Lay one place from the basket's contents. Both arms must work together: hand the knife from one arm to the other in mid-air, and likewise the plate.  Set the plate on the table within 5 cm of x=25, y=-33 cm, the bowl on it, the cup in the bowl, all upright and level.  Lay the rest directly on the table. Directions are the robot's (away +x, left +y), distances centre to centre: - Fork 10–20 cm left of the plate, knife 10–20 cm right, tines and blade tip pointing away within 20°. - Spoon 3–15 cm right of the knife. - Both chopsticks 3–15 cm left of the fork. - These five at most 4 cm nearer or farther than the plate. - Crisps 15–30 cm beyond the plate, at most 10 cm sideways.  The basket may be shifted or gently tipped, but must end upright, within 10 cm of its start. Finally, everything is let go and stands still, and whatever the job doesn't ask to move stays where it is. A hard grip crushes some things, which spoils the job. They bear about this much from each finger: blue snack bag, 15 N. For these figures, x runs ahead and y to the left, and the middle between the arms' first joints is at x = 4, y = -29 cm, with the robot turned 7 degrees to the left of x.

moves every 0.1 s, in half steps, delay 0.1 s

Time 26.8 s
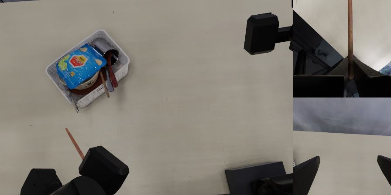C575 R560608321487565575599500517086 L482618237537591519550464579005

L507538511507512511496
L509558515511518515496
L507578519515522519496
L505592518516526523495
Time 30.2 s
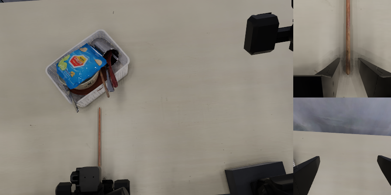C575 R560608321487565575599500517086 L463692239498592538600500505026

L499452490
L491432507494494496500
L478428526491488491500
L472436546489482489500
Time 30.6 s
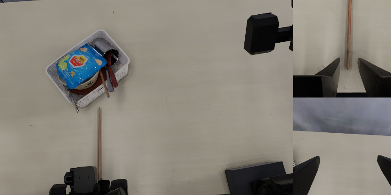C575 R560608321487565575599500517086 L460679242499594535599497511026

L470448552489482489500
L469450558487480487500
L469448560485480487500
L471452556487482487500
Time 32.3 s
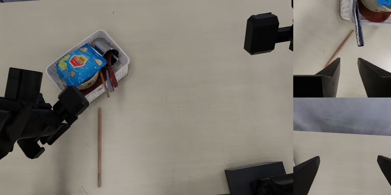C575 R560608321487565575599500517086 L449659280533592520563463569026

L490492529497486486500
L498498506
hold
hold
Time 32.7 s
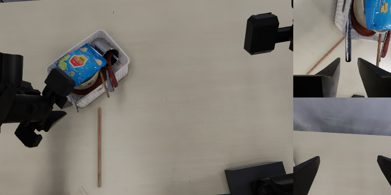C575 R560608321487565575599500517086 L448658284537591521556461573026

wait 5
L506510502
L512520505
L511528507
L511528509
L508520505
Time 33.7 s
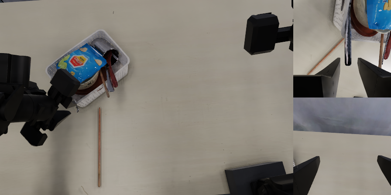C575 R560608321487565575599500517086 L450663285537591521556461573026

L508518505
L510524505
L512528505
L506516504
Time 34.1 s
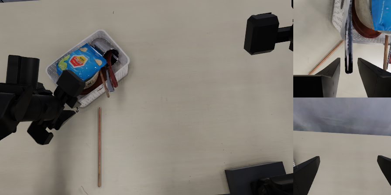C575 R560608321487565575599500517086 L452667286537591520556461573026

L500506500
L500500500502500500474
L500500500502500500474
L500498500502500498489
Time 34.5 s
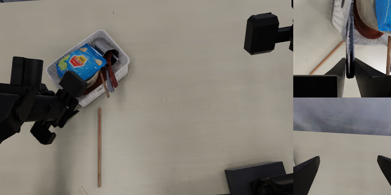C575 R560608321487565575599500517086 L452668286537591521556461573009

L500500500500500500491
L500500502500500500491
L500498502500500500491
L511484483
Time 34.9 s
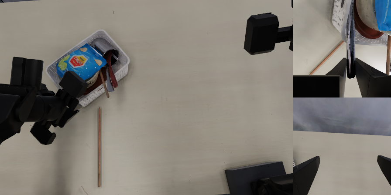C575 R560608321487565575599500517086 L452668286537591521556460572009

L523470466
L534454447
L541448435
L546444429
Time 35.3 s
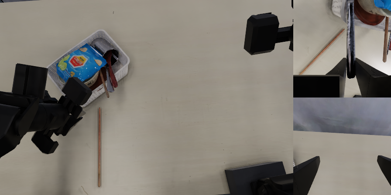C575 R560608321487565575599500517086 L458660277537591521557460572009

L546440429
L541428437
L537418443
L513418469502502502491
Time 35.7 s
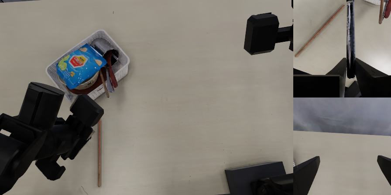C575 R560608321487565575599500517086 L467644263537591521557460572009

L491424493504506504491
L486456505504506502491
L496488502
hold
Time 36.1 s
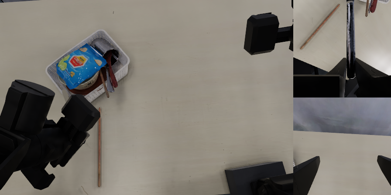C575 R560608321487565575599500517086 L466636263536591521560460570009

hold
hold
L504502502502504502491
L511506509509516511491
L525516516516534521491
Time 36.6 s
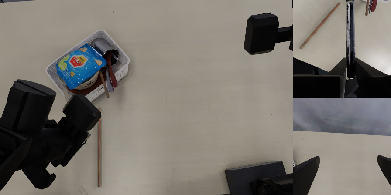C575 R560608321487565575599500517086 L468638264534592522566461564009

L538522523526550532491
L552528526531562537491
L562530525535572543491
L573530520537576545491
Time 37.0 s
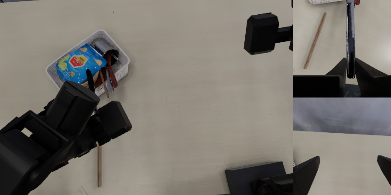C575 R560608321487565575599500517086 L477643268522593528592470527009

L579526514537576545491
L582524507535572543491
L578520498533566541491
L569516495529556534491
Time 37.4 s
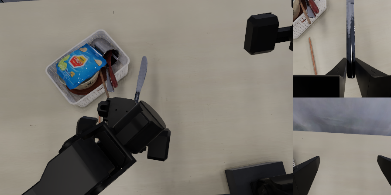C575 R560608321487565575599500517086 L494649269512590543595503468009

L553512492524542528491
L531506494515526515491
L512502497506510506491
hold
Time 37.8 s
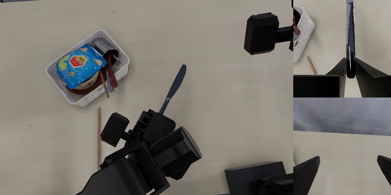C575 R560608321487565575599500517086 L500650269510587548587516454009

hold
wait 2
R496502500498500502500
R484510499491500507500
R464520495483500515500
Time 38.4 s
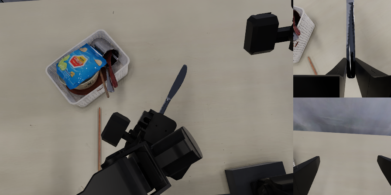C575 R559609321487566574599502516086 L500650269510587549587516454009

R449532490474502520500
R437538485468504524500
R426544476460504527500
R418548467452508526500
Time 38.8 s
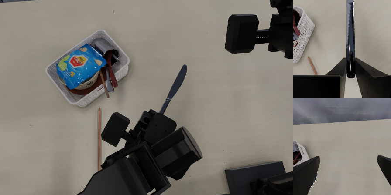C575 R547616318477578558597520511086 L500650269510587549587516454009

R415552459446512524500
R414552451444514520500
R416550443443516515500
R423546436443520509500
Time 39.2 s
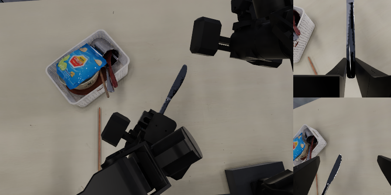C575 R530627309470591529594534491086 L500650269510587549587516454009

R429540432444520504500
R439536433448522498500
R447530436452520494500
R456524442461518491500
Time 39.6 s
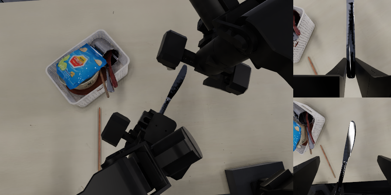C575 R517635294474596496590523463086 L500650269510587549587516454009

R466518451467516489500
R477512462477512492500
R486506477486508495500
R495502492
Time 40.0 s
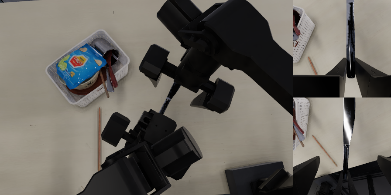C575 R513638288478596484588513454086 L500650269510587549587516454009

hold
hold
hold
hold
R496510500500500500460
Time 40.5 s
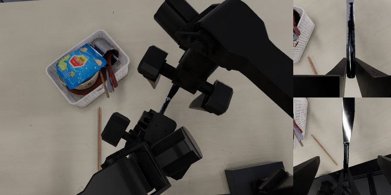C575 R513638288478596484588512454086 L500650269510587549587516454009

R492520497500500500460
R492522495500500500462
R494520496500500500484
R496516496500500502505
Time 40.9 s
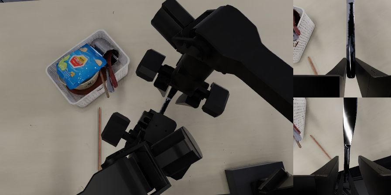C575 R512642287478596484588512454035 L500650269510587549587516454009

R496514498
R496512498
R494510498
R496510498
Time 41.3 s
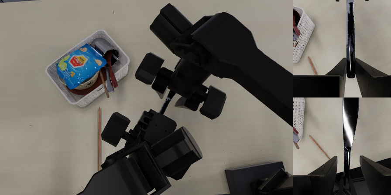C575 R511644287478596484588513454033 L500650269510587549587516454009

R498506498
R498506498
R496508498
R496508498
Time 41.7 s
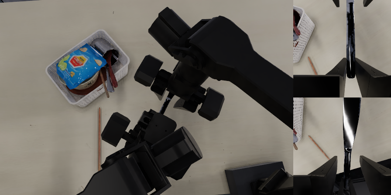C575 R510646286478596484588513454033 L500650269510587549587516454009

R498508498
R498508498
R496508498
R496508500
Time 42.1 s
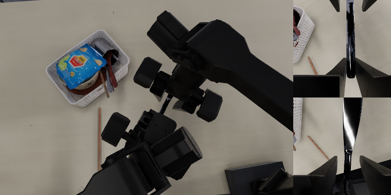C575 R510648286478596484588513454033 L500650269510587549587516454009

R498510500
R498510498
R498510498
R498508498
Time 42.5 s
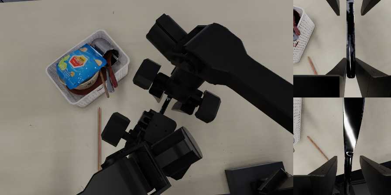C575 R510649286478596484588513454033 L500650269510587549587516454009

R498504500500500500467
R498500500500500500467
R498498500500500500481
R500500500500500500492
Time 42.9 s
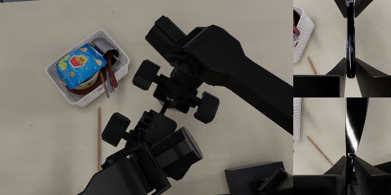C575 R509650286477596484588513454009 L500650268510587549587516454009

R500500500500498500492
R500500500500500500492
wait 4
L500500502500500500516
L500500500500500498516
L500500500500500500514
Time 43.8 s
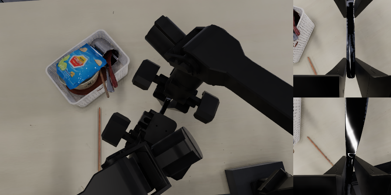C575 R509650286477596484588513454009 L500650269510587549587516454026

hold
hold
hold
hold
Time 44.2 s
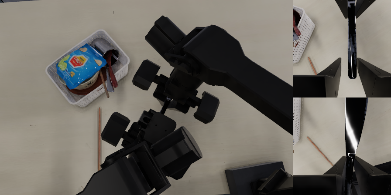C575 R509650286478596484588513454009 L500650269510587549587516454023

hold
L497480488
L496460478
L494454473
L494456475
L497474486
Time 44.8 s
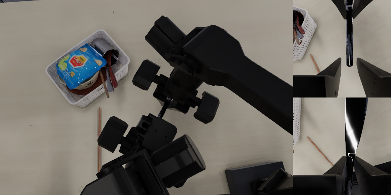C575 R509650286478596484588513454009 L499642264510587549587516454023

L498490494
hold
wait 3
R504506500500498498492
R516522503500492496492
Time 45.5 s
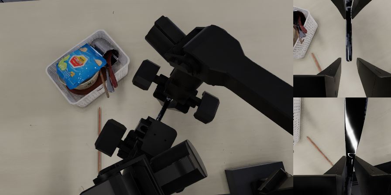C575 R510650286478596484588513454009 L499641263510587549587516454023

R534544507500484494492
R552564506501478490492
R564576503499472488492
R573584496497468488492
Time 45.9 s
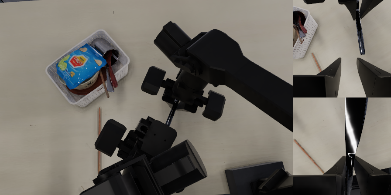C575 R519661286486597481594507467009 L499641263510587549587516454023

R581586488495466490492
R584582481493466489492
R582574472491466491492
R575566468491468493492
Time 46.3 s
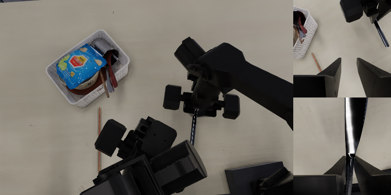C575 R535678283498596474600499490009 L499641263510587549587516454023

R565554467488474495492
R548538472490480497492
R530522482494488500492
R513508491
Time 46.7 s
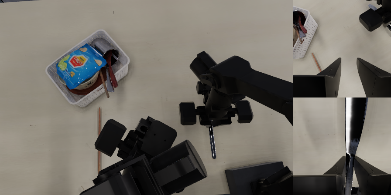C575 R545686277504595468600498506009 L499641263510587549587516454023

hold
hold
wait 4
R498512502
R500522502
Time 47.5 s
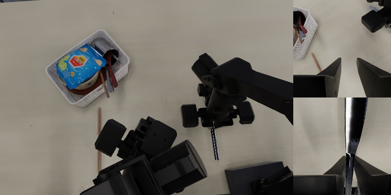C575 R545686277504594467600498506009 L499641263510587549587516454023

R500526498
R500524500
R500518498
R502508500
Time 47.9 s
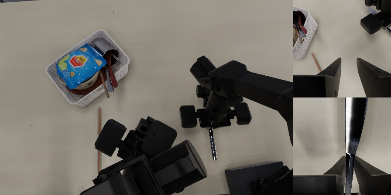C575 R545691277504595468600498506009 L499641263510587549587516454023

hold
R500500500500500500515
R498500500500500500515
R500502500500500500514
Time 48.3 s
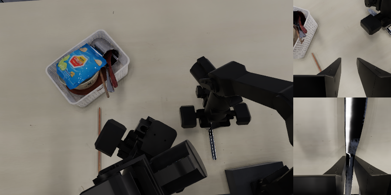C575 R545691277504595468600498506026 L499641263510587549587516454023

hold
hold
hold
hold
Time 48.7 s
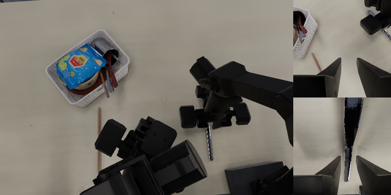C575 R545691277504595468600498506022 L499641263510587549587516454023

R502478502
R500458506
R499448508
R499452508
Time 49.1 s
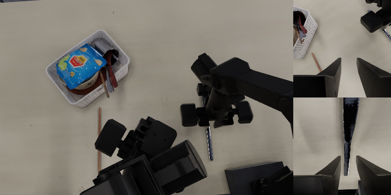C575 R545684278504594467600498505022 L499641263510587549587516454023

R500472506
R500490502
hold
hold
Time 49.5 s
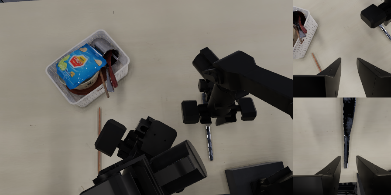C575 R545682279504594467600498505022 L499641263510587549587516454023

hold
hold
L498502506496498498500
L491512517488488497500
L479522536476476494500
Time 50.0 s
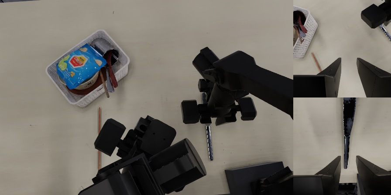C575 R545682279504594467600498506022 L498641265510588547589513456023

L468532550465466491500
L457536561455456486500
L451538564449448482500
L442534568448442476500
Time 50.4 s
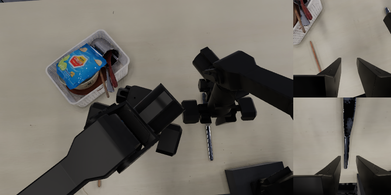C575 R545682279503595468600498505022 L488649278508598518599494488023

L436530567450438474500
L435522563452440470500
L437516559458442471500
L442510550466450473500
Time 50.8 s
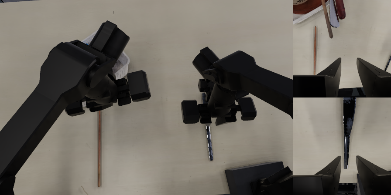C575 R545682279503595468600498505022 L476653289523597495593479529023

L455506539476462478500
L470504524485476487500
L491502507493492493500
hold
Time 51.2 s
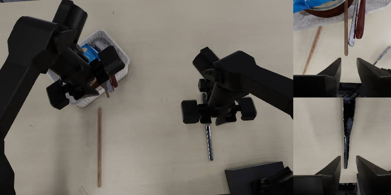C575 R545681279503595468600498505022 L470654295534593489584475549023

hold
hold
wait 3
L502512500
L506522496
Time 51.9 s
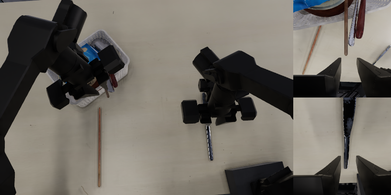C575 R545681279503595468600498505022 L470655294534593489584475549023

L508528495500498502500
L508528495
L506522496
L506522496
